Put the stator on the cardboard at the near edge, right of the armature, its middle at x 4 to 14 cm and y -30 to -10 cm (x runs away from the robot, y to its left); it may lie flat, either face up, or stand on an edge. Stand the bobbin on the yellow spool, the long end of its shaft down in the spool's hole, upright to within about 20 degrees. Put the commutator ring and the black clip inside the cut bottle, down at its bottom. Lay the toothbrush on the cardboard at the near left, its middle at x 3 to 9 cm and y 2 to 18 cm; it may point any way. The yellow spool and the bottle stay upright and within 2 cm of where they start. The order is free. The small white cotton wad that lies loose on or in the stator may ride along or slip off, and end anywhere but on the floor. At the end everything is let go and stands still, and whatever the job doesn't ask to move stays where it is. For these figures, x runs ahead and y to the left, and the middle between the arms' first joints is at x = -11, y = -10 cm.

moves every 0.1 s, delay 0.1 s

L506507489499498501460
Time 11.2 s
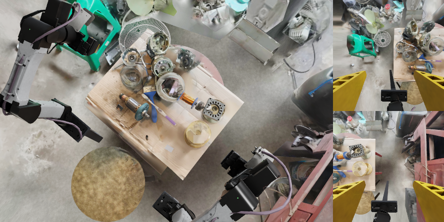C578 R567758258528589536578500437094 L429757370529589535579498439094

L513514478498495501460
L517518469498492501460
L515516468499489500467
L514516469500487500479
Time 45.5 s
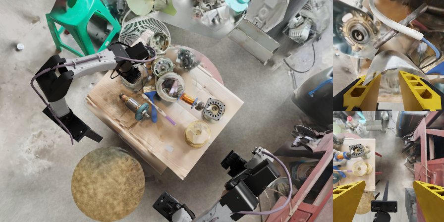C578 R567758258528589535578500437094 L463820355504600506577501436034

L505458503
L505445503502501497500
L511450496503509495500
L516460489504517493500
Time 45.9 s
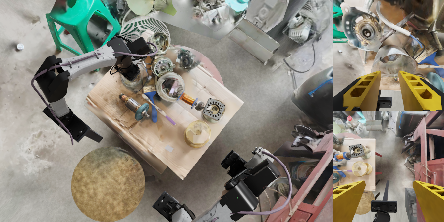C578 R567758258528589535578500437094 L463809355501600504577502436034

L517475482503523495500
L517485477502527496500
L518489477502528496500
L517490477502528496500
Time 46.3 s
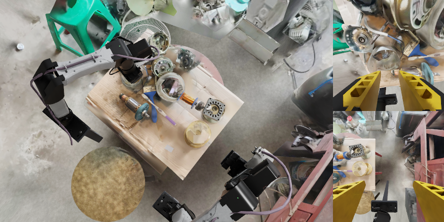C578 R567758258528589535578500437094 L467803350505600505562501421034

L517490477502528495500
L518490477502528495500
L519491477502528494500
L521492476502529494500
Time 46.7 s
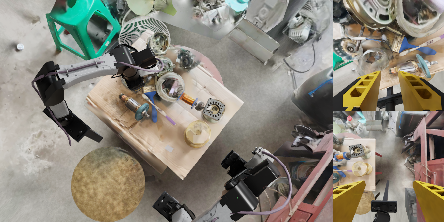C578 R567758258528589535578500437094 L471803343506600503538500408034

L521494476502529494500
L521496476502529494500
L522499475501528495500
L521502474501528496500
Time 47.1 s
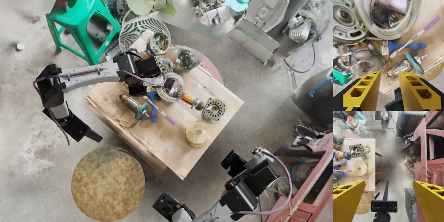C578 R567758258528589535578500437094 L477803336511599502511501401034

L522506474501529497500
L523509474501529497500
L522511473500529497500
L522511472500529497500
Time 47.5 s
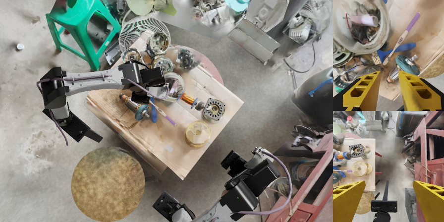C578 R567758258528589535578500437094 L482805328513599500483502402034

L522513471500529497500
L522513472500528497500
L517509479500520498500
L515508482500518498500
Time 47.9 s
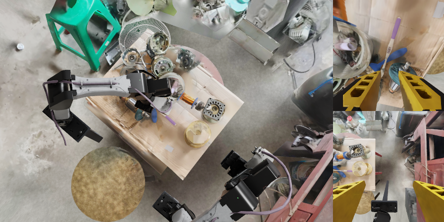C578 R567758258528589535578500437094 L488809320514599496457502410034

L515507483500516497500
L515507482500516497500
L513507483499514498500
L511504488499510498500
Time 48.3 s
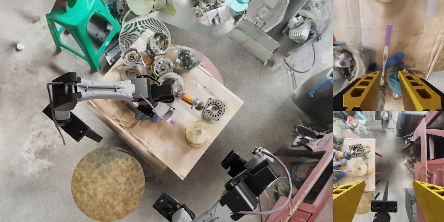C578 R567758258528589535578500437094 L491812316514599495444504417034

L510503489499509498500
L510503489499508498500
L511504487499509498500
L511505487499509498500
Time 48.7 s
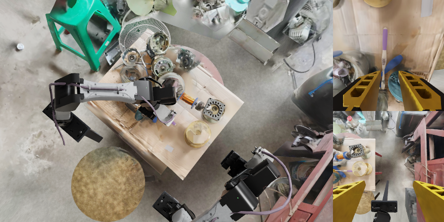C578 R567758258528589535578500437094 L492813314514599494438504422034

L510504488499508498500
L509503490499507498500
L508501491499505498500
L507501492499504498500
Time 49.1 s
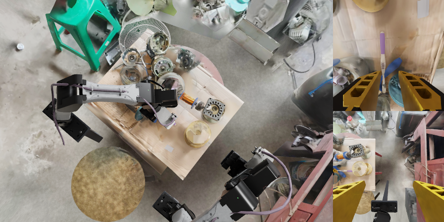C578 R567758258528589535578500437094 L493814313514599493433504426034

L507500493499503498500
L506501494
L506501494
L506501494
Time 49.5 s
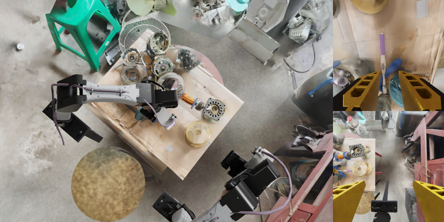C578 R567758258528589535578500437094 L494814312514599493432505427034

L505501494
L505501494
L505501494
L505501494
L505501494
L504501494
L503500496
L502499498
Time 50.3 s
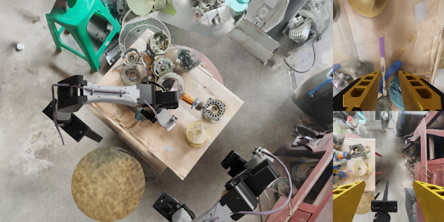C578 R567758258528589535578500437094 L495815311515599492431504428034

L502499499
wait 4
L505507500500500500492
L508514500500500500492
L510522501
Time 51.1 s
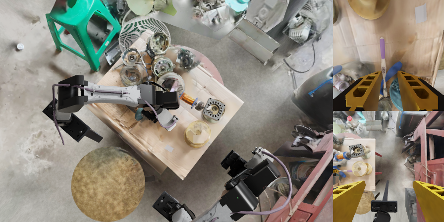C578 R567758258528589535578500437094 L496815311516598492431505428028

L509523500
L508521500
L505513500
L505509501
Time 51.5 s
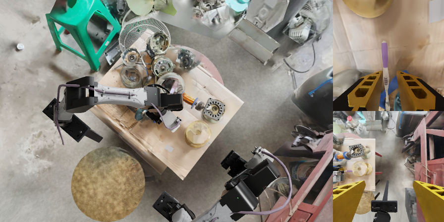C578 R567758258528589535578500437094 L499823311515599492431504428026

L505507501
L505508501
L503509500
L502507500
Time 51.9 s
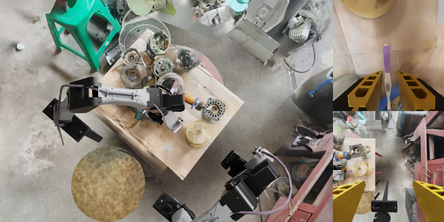C578 R567758258528589535578500437094 L501826311515598492431505428026

L503506500
L503506500
L503505500
L501505500
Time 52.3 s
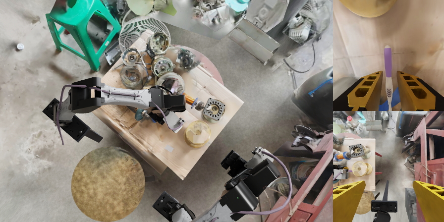C578 R567758258528589535578500437094 L502828311515598492431505428026

L501504500
L501502500
hold
hold
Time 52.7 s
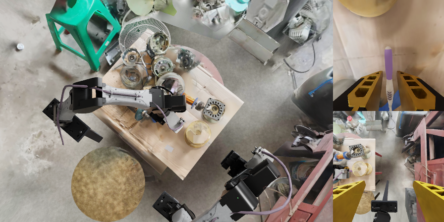C578 R567758258528589535578500437094 L503829311515598492431505428026

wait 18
L499501500500500500474
L499501500500500500474
L499501501500499500490
L499501502500499500490
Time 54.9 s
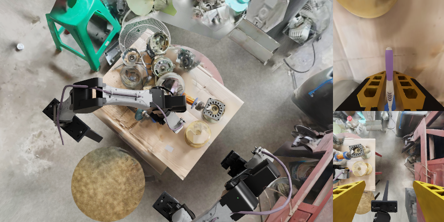C578 R567758258528589535578500437094 L503829311515598491431504428011

L499501502500499500490
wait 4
L499493501
L499485501
L499472501
L502459501
L505444501500500496490
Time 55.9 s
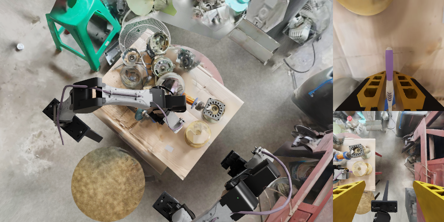C578 R567758258528589535578500437094 L501827311512599491431502428011

L506433500501500495490
L491434497501499493490
L477438495501498491490
L462453494501498492490
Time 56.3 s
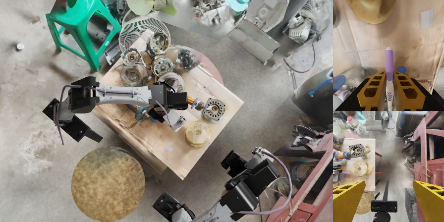C578 R567758258528589535578500437094 L500814310511599491431501428011

L453471493501497496490
L451485494501497499490
L454490495501497498490
L455489495501497497490
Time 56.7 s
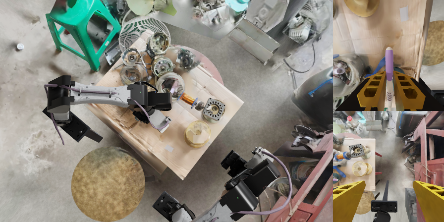C578 R567758258528589535578500437094 L486807308512599491433502426011

L455487496501497496490
L457495499501497496490
L459504501502497496490
L461510503502497498490
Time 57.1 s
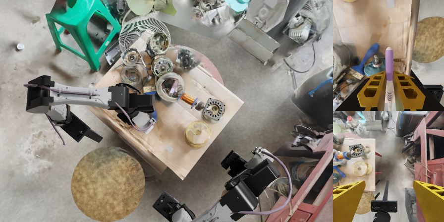C578 R567758258528589535578500437094 L472807306514599491435502424011

L468519507502498498490
L477524510502498498490
L480526512
L484517511
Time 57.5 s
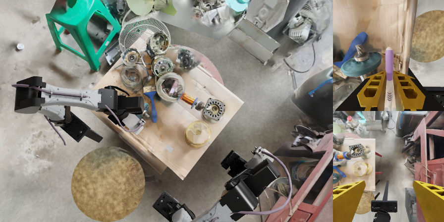C578 R567758258528589535578500437094 L463815307515598491436503423011

L489513509
L493511508502501497490
L492511508502501497490
L491510507
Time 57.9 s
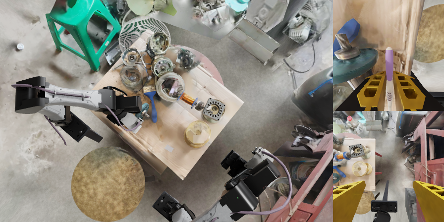C578 R567758258528589535578500437094 L460822308515598491437503422011

L493508506
L494504505
L494504505
L494505505
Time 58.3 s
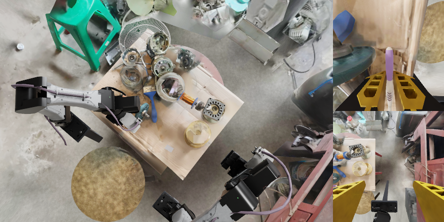C578 R567758258528589535578500437094 L459825309516598492437503422011

L495506505
L495505504
L494505504
L494505504
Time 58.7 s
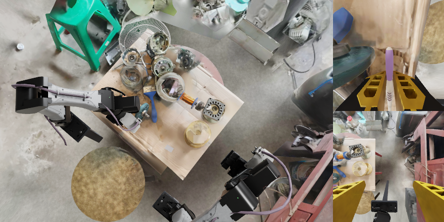C578 R567758258528589535578500437094 L459827309517598492437504422011

L494503504
L494502504
L495501504
L495500504
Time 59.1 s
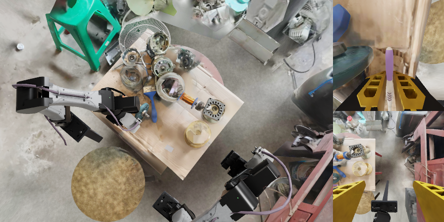C578 R567758258528589535578500437094 L459828309517598492437504422011

L495500504
L495500504
L495500504
L495500504
L497499503
L499498502
L500497502
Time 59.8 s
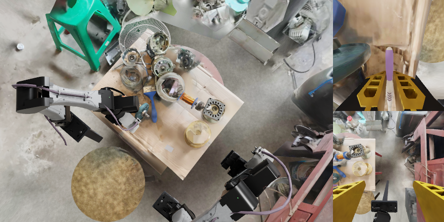C578 R567758258528589535578500437094 L458828310515598492437503423011

L500497502
L500497502
L500497502
L500497502
L500497502
hold
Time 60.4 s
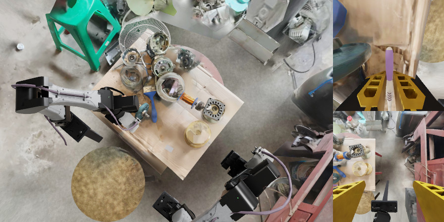C578 R567758258528589535578500437094 L458828310516598492437504423011

hold
hold
hold
R498503505499495499500 L499500500500500501514
R495506509498490499500 L500500500500500501512
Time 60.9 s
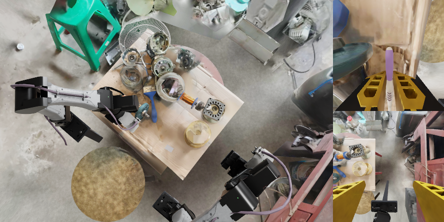C578 R567758258528589535578500437094 L458828310517598492437505423011

R492511516496483498500 L500485499500500500509
R490515520495478498500 L501470499
R490517520494477499500 L509456500499500497500
R490516519495479499500 L520448502499499492500
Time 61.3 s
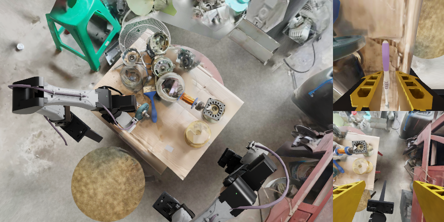C578 R565760262525590537586497449094 L454824310512599492436501423022

R491515518496480499500 L519448503498498491500
R493511513497485499500 L514464501498499493500
R492513515496483499500 L517467506494497488500
R490515519495479499500 L518466512489495485500
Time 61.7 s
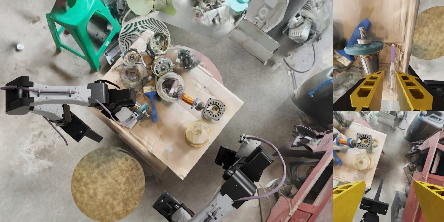C578 R563763266521591537593493465094 L458811312519598493439506421022

R487519523494475499500 L520464516486493481500
R487520523494473499500 L522465514485494478500
R486519523495473499500 L523470512484496477500
R486519523495472498500 L522473511483496477500
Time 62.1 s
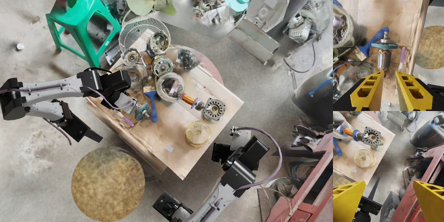C578 R560767272514592536599490487094 L462803321537592487450508414022

R486519524495472498500 L519476510483497478500
R486520523494472499500 L517478508482497478500
R486520524494472499500 L515479507482497479500
R487517525495472498500 L515479507481497479500
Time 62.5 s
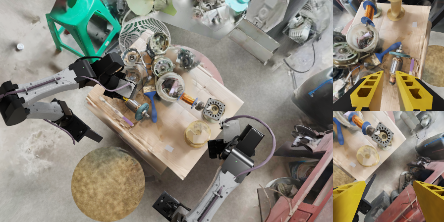C578 R556773279506594532598488515094 L468796329559579482461509408022

R487514526496472497500 L513481504483497482500
R489511528497472497500 L510484500484498485500
R491510529498472497500 L507488495486500490500
R492511529498472497500 L505491494488501493500
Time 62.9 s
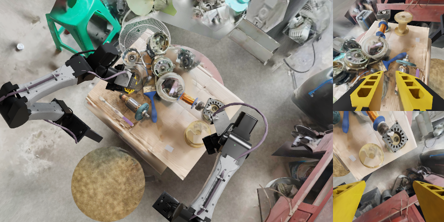C578 R552779286500597526591489541094 L471792334574564479467506406022

R492512530497472497500 L504493493491501495500
R491513531497471497500 L503496493493501497500
R492515532497471497500 L502497494494501498500
R494517531496472497500 L502496495495501498500
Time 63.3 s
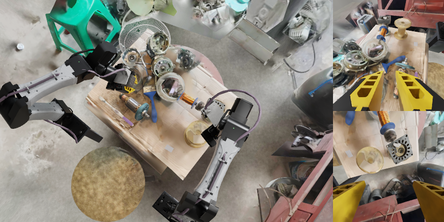C578 R550784295495598521576490564094 L472791334576561476468503405022

R496511521497480498500 L502496495495502498500
R498510519498482498500 L502496495495502498500
R499507519499484498500 L503496495496502498500
R499509520498484498500 L503497495496502499500
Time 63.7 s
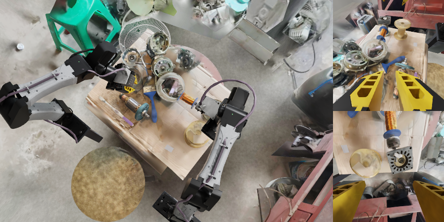C578 R549789303493598517561491579094 L472790334576560476468502405022

R498510517497486498500 L503497495496501499500
R499507511498490498500 L503497495496501499500
R500505509499492498500 L503497495496501499500
R500503509499492498500 L503497495496502499500
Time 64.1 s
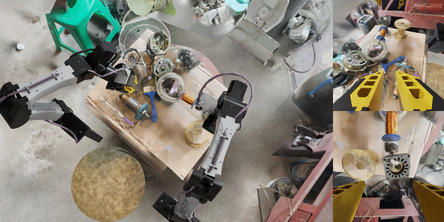C578 R549792307492599514552492585094 L472790334576560476468502405022

R500505510499492499500 L503497495496502499500
R499507510498492499500 L502497496497502499500
R499506508498493499500 L503497496497502499500
R498505507498494499500 L503497496497501499500
